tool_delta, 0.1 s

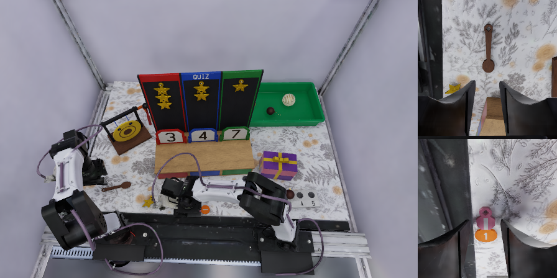R -48 985 257, -13 99 0, -2 0 100, 44. L -399 885 344, -14 99 -4, -23 1 97, 36. Camera 999, 0 86 51, 100 -1 0

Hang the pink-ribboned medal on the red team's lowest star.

R500500500500500500469 L500500500500500500499
